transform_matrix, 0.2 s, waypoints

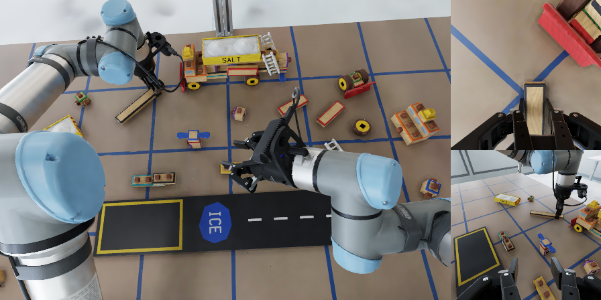R 440 -17 216, 41 71 -57, 87 -50 0, 51. L 770 238 15, 0 0 -100, -72 -69 0, 32. Camera 197 -27 807, 40 4 -92, -3 -100 -6
right matrix: 0.283 0.866 0.413 0.440 0.490 -0.500 0.714 -0.017 0.825 0.000 -0.566 0.216; gripper: 0.051
left matrix: 0.692 -0.722 -0.002 0.770 -0.722 -0.692 0.003 0.238 -0.004 -0.001 -1.000 0.015; gripper: 0.032

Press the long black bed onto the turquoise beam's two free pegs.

right matrix: 0.283 0.866 0.412 0.440 0.490 -0.500 0.714 -0.017 0.825 0.000 -0.566 0.216; gripper: 0.050
left matrix: 0.692 -0.722 -0.001 0.770 -0.722 -0.692 0.003 0.238 -0.003 -0.001 -1.000 0.015; gripper: 0.000
